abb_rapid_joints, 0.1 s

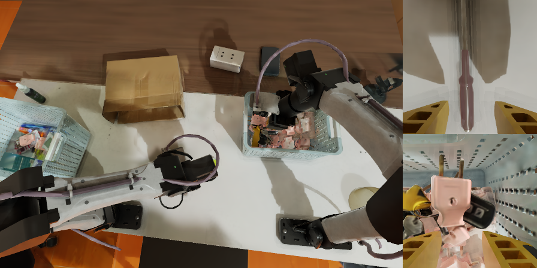R joints 18 101 75 -55 -12 -68, 330 -166 96, 9 27 -96, 100 -6 8, 35. L joints -65 90 50 -49 -4 -85, 116 90 30, 6 3 -100, 34 -94 0, 38. Camera 53 0 719, 31 6 -95, 8 -100 -4
T_ROB_R: MoveAbsJ [17.6,101.0,75.4,-54.8,-12.5,-68.5], vmax, fine, tool0;
T_ROB_R: g_MoveTo 35.1;
T_ROB_L: MoveAbsJ [-65.1,90.3,49.5,-49.1,-3.5,-84.9], vmax, fine, tool0;
T_ROB_L: g_MoveTo 38.0;

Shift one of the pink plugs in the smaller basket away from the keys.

T_ROB_R: MoveAbsJ [18.4,101.6,74.1,-53.8,-12.5,-66.6], vmax, fine, tool0;
T_ROB_R: g_MoveTo 34.2;
T_ROB_L: MoveAbsJ [-65.6,91.9,47.8,-47.3,-3.6,-85.4], vmax, fine, tool0;
T_ROB_L: g_MoveTo 37.4;
